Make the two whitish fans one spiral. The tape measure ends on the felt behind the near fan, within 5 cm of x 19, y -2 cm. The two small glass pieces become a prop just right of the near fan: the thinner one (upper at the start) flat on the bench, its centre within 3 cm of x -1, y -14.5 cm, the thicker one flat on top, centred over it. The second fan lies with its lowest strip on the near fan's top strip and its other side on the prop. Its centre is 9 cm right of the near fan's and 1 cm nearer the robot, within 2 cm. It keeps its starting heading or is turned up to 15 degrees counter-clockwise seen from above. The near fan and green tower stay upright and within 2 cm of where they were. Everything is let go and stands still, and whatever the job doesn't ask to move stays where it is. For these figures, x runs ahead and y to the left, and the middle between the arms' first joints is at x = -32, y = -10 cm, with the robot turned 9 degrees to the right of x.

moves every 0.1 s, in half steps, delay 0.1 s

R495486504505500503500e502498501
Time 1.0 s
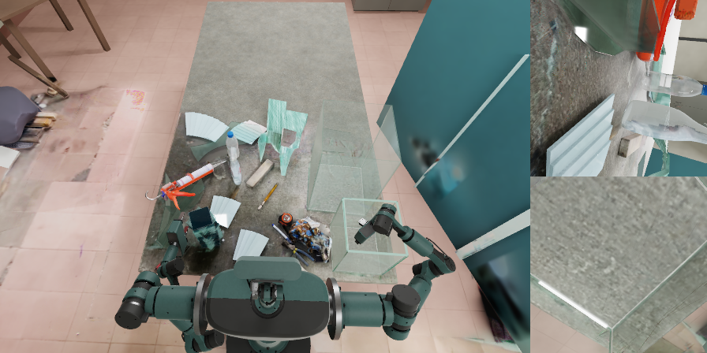C558 R602803362499600503580499560086e653766319 L397815386506538592499407538086e432801258

R487448513517498511500e508490498 L499494502
R474402519532494520500e513484498 L499494502
R467368515545490526500e515482498 L499496502
R469350504552488526500e517480496
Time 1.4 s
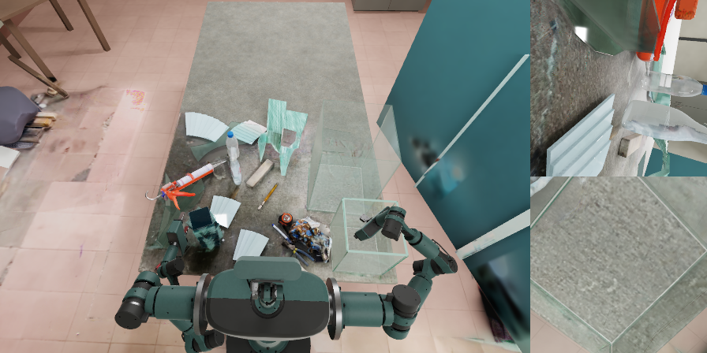C558 R597788364487597521577497563086e654764319 L397815386506538592499407538086e432801258

R475348491556488523500e515478498
R482370479552490518500e515482495
R489402476542492512500e512486496
R494444482525494506500e507492497
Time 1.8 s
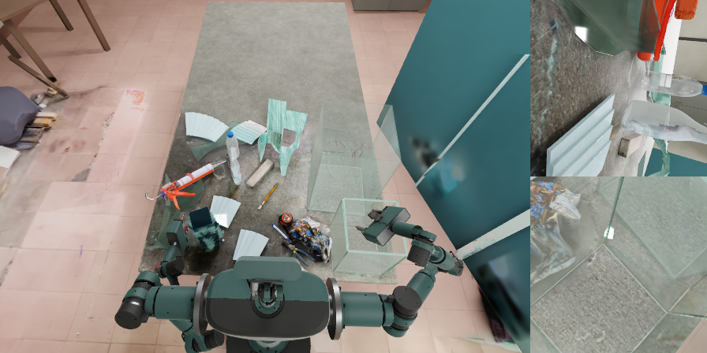C558 R591755361467575557572481566086e657760319 L397815386506538592499407538086e432801258

R500484493506498501500e503496499
hold
R504502500
R504502500
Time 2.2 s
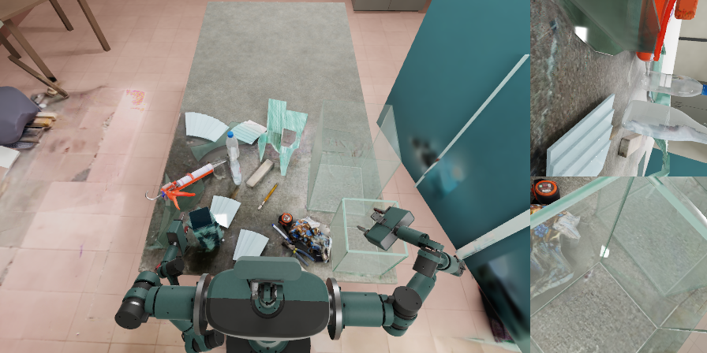C558 R591753361466573560572479566086e658760317 L397815386506538592499407538086e432801258

R504502500
hold
R504502498499504502500e504502493
R509502496497508508500e511504479
R518504497495516516500e519508458
R529506495492524521500e529508438
R539504491490530524500e536504419
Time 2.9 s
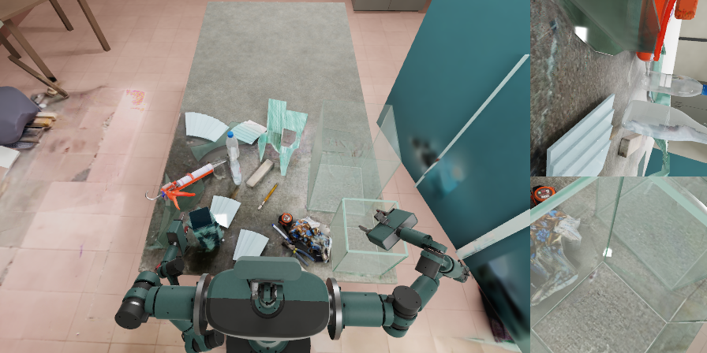C558 R594754360465571561581490558086e662760309 L397815386506538592499407538086e432801258

R547500492489538529500e538496401
R556496490491544530500e539484385
R560488488493546531500e536468374
R564478488495548527500e533444367
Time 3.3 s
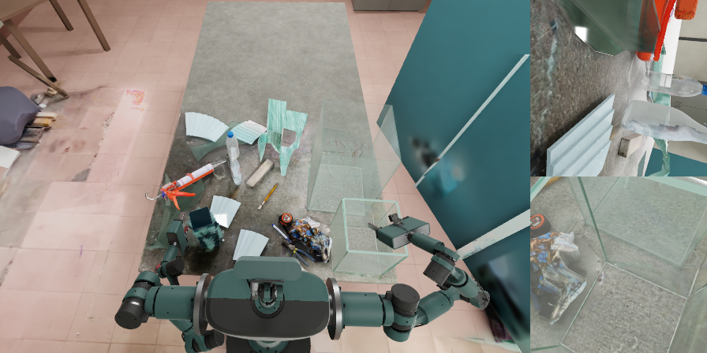C558 R605752357469568567594515530086e670755286 L397815386506538592499407538086e432801258

R564470488495548523500e526418368
R556456490499544521500e517396378
R539446494501540517500e506374393
R521442501502534513500e492350415
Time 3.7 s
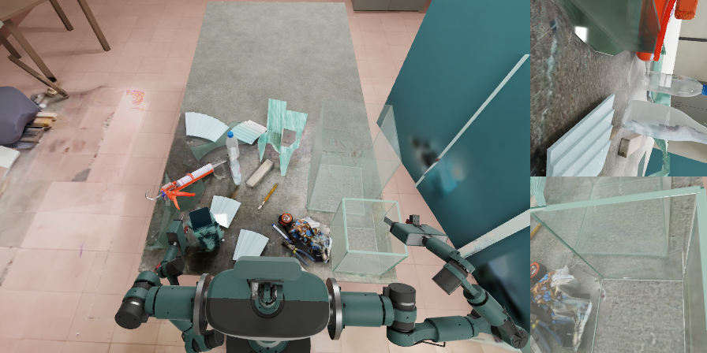C558 R616743356481564575595532496086e673735262 L397815386506538592499407538086e432801258

R494438510502526508500e479336440
R462440519501516506500e466322467
R432452526500506504500e453324499
R402468529496498507500e444336529
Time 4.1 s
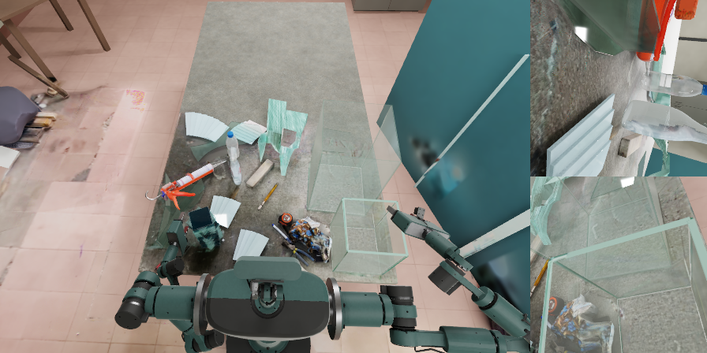C558 R608730359487562578591539484086e667701254 L397815386506538592499407538086e432801258

R374484528493490507500e436344554
R354508520488482509500e428362578
R343528506482478510500e424384592
R339542489478476512500e423404601
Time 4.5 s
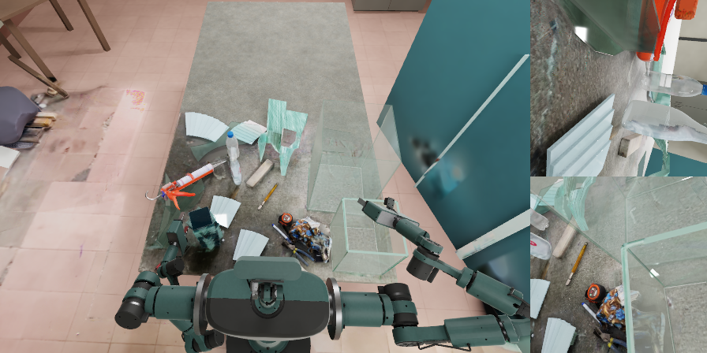C558 R578730363473566570588546491086e653672267 L397815386506538592499407538086e432801258

R341552472474476515500e424426603
R349556458472476515500e427444603
R367554448473476514500e432460594
R389546443474480512500e443476580
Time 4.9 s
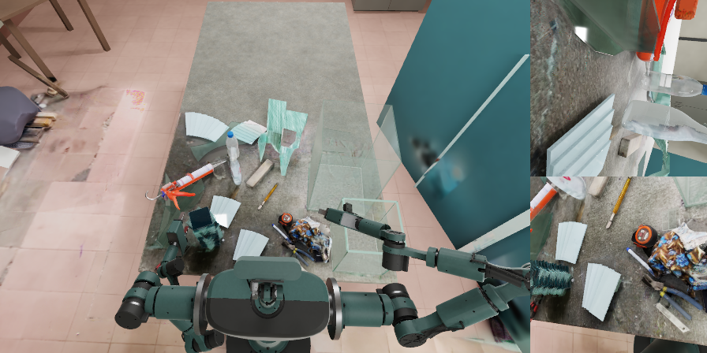C558 R545741355454574549583555496086e638658287 L397815386506538592499407538086e432801258

R412536448478484510500e452484566
R438528459482490506500e463492548
R467516477489494503500e478496528
R488506493e492498509
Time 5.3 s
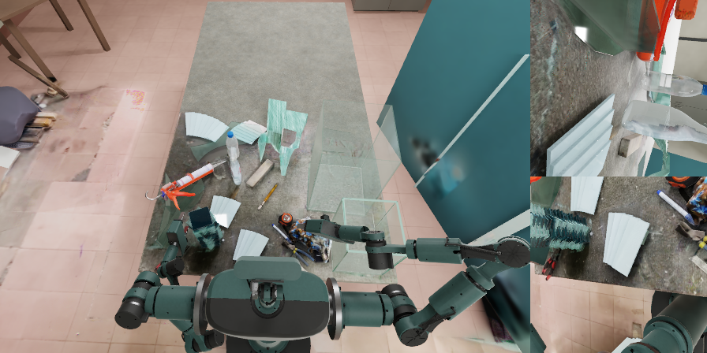C558 R531747346446577534581558496086e630655298 L397815386506538592499407538086e432801258

hold
hold
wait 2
R500506512502500497500e492498505
R502522542505496492500e477500533
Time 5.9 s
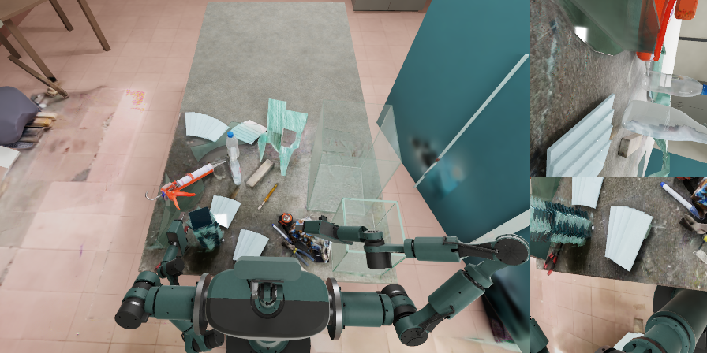C558 R531747347447577534581558496086e628656303 L397815386506538592499407538086e432801258

R502546579509492482500e462510573
R502574610511488474500e444524609
R501604623513480468500e431544629
R496630624515474465500e421566639
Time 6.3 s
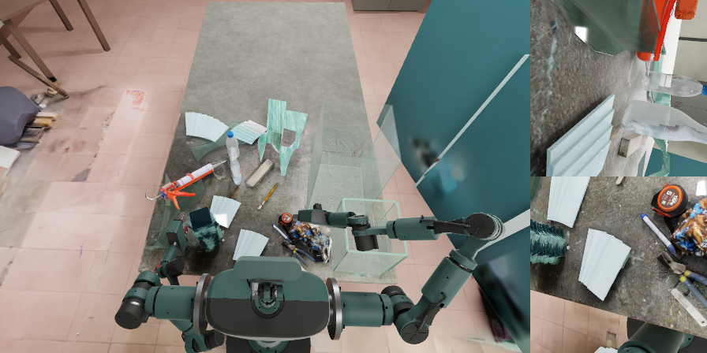C558 R531762369457583537590543509086e617662321 L397815386506538592499407538086e432801258

R483650614516468463500e412590641
R471658595518462464500e409608627
R459658573517460468500e412618608
R449646548517460473500e419618584
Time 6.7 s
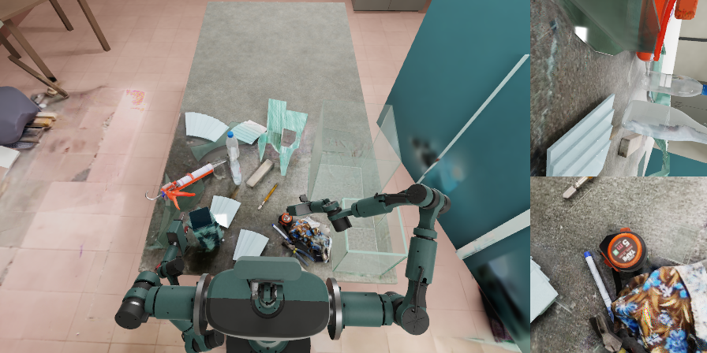C558 R526795391470587539592515537086e600681346 L397815386506538592499407538086e432801258

R449620529514466481500e432604556
R455592512510472487500e449580537
R470554503507482493500e470550519
R488520500504494498500e489518507
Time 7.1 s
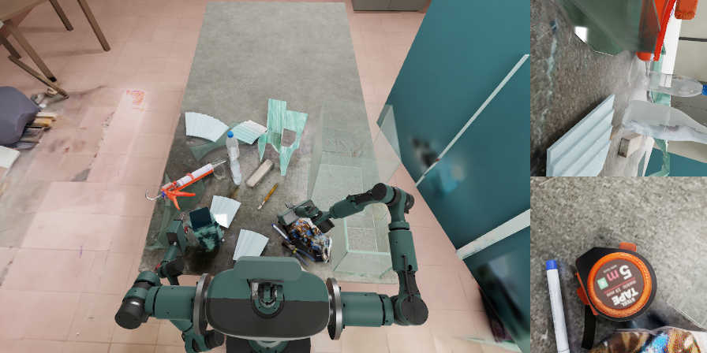C558 R517815395471587540583501556086e589698356 L397815386506538592499407538086e432801258

R498504499
hold
hold
hold
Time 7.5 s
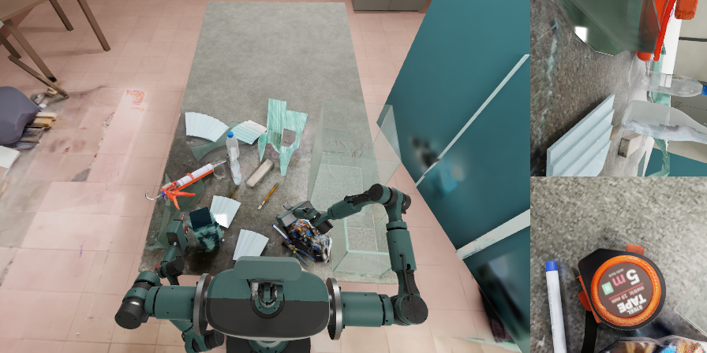C558 R517815395471587541582501557086e588700357 L397815386506538592499407538086e432801258

R502512501
R503524499
R505528496
R504528498
R504528498
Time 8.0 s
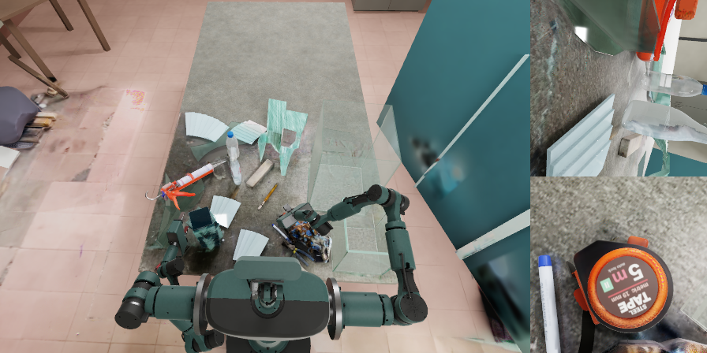C558 R517821394471587541582501557086e588705359 L397815386506538592499407538086e432801258

R504528498
R502520497
R501520498
R500526500
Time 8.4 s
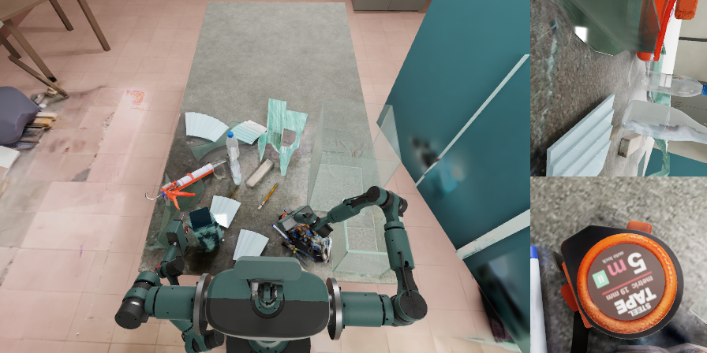C558 R518826394471587541582501557086e589710360 L397815386506538592499407538086e432801258

R500528500
R500528500
R500528500
R501516498
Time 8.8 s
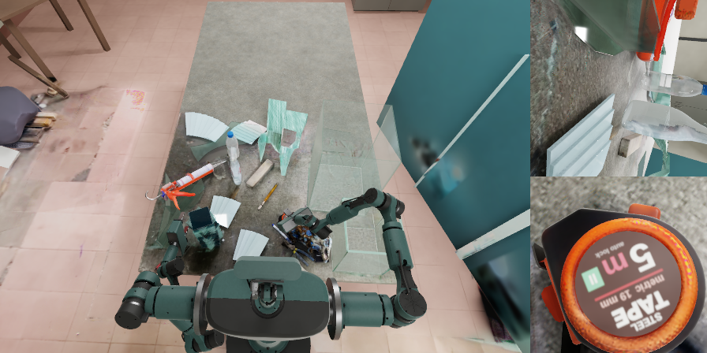C558 R518832394471587541582501557086e589715361 L397815386506538592499407538086e432801258

R500504500500500500460
R500500500500500500460
R500500500500500500460
R500500500500500500460
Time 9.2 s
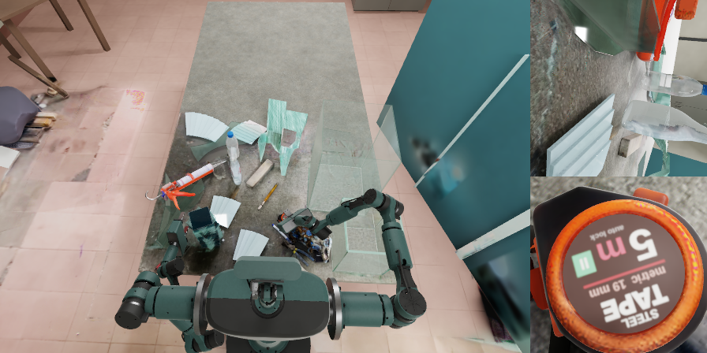C558 R518832394471587541582500557067e589716361 L397815386506538592499407538086e432801258

R500500500500500500460
R500500500500500500460
R498488499
R496476500
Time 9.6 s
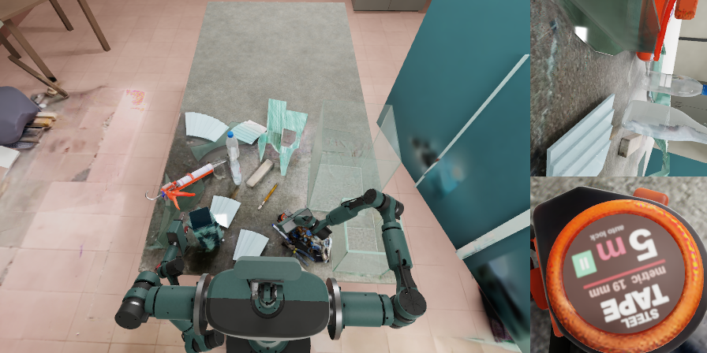C558 R518832394471587541582500557067e589715361 L397815386506538592499407538086e432801258

R494472501
R497472501
R496472500
R496478500
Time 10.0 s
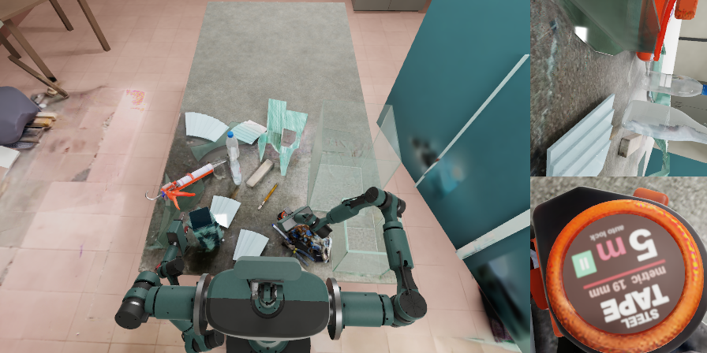C558 R518826395472587541583500556067e589710360 L397815386506538592499407538086e432801258

R496478500
R497474501
R497472501
R496472500
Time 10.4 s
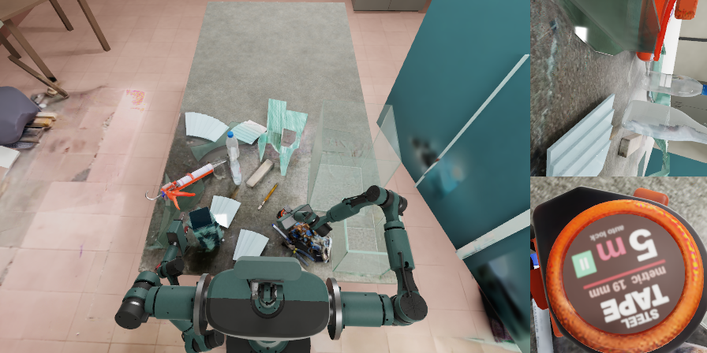C558 R517821395472587541583500556067e588705359 L397815386506538592499407538086e432801258

R496472500
R496478500
R497490501
hold
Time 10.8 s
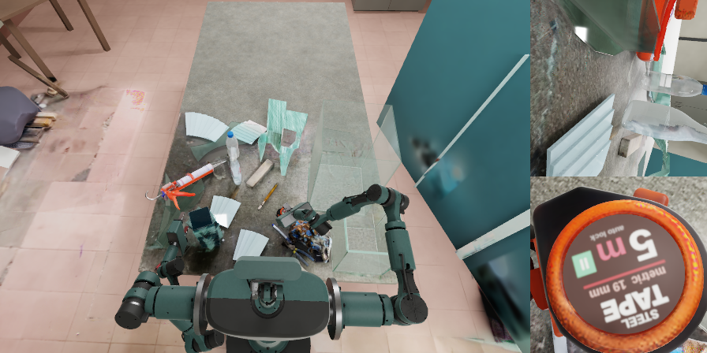C558 R516816394472586541583500556067e587701357 L397815386506538592499407538086e432801258

hold
hold
R494500506e493500500
R478502520502498497490e478510501
R457504535505498496490e460522503
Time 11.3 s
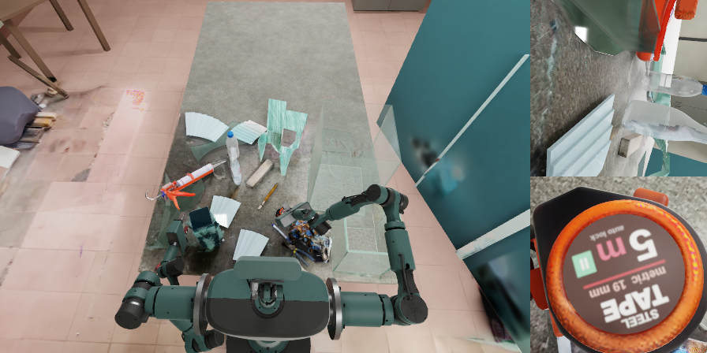C558 R514816396472587542582499558067e584702357 L397815386506538592499407538086e432801258

R436506543507498497490e447532502
R419508539505496496490e434540499
R406504533504496498490e428544495
R398502519500496500490e426542490
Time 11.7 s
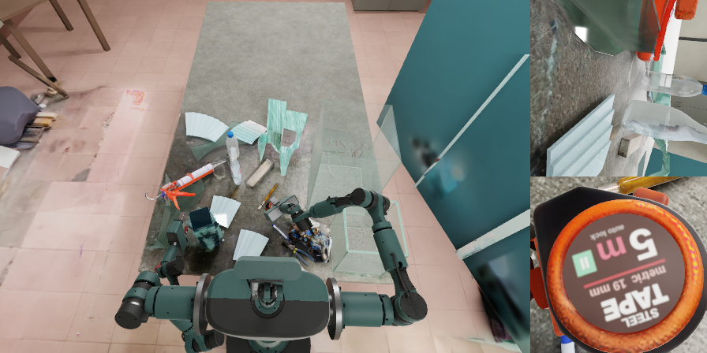C558 R498817405473585545580494560067e572709357 L397815386506538592499407538086e432801258

R398502505496498502490e429542486
R404502492492498505490e435538483
R417500486491498506490e445530482
R434498485494498506490e458522484
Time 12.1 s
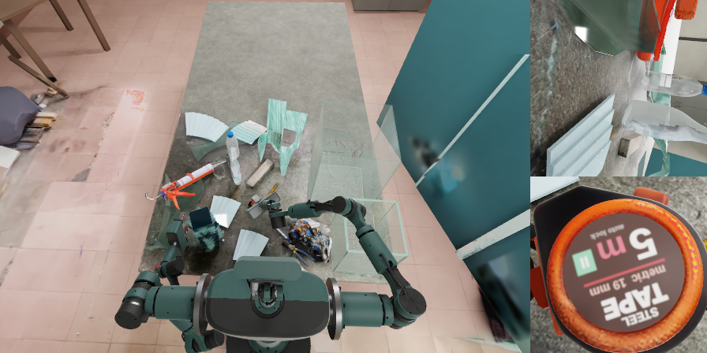C558 R477817405470586540579498562067e559716354 L397815386506538592499407538086e432801258

R462498488e476512490
R486500496e490504496
hold
hold
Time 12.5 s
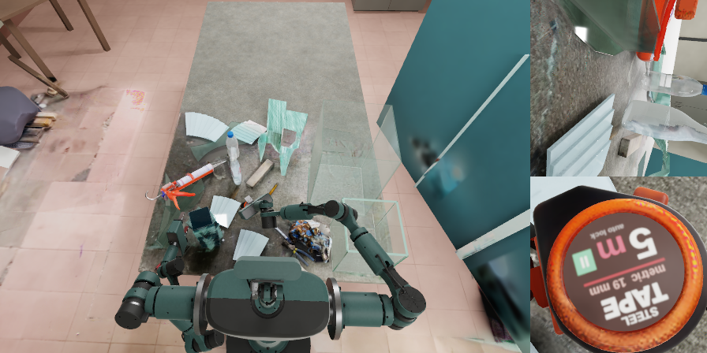C558 R472817404469586539578500562067e554719353 L397815386506538592499407538086e432801258

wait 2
R499510502
R497522505497498501490
R494528506
R495528504
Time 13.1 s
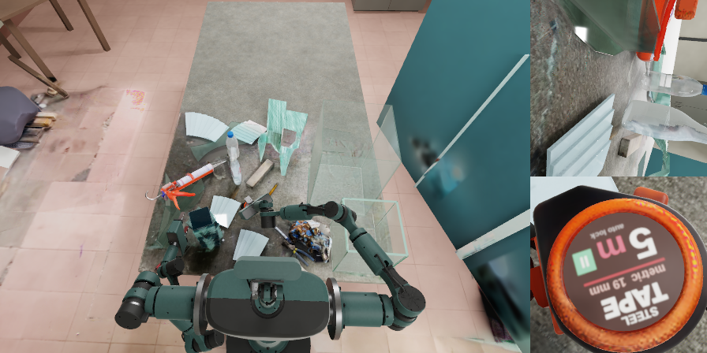C558 R472821405469587538578500563067e554722353 L397815386506538592499407538086e432801258

R496522502
R495522504500498500490
R495526504
R495528504500498500490
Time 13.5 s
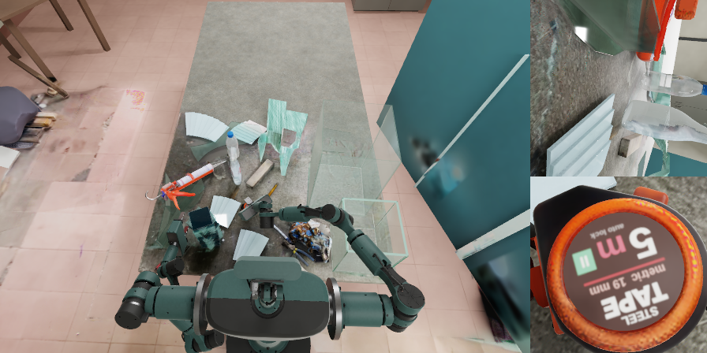C558 R471826406469587538577500563067e552728352 L397815386506538592499407538086e432801258

R495528504
R496522502
R497514501
R497512501
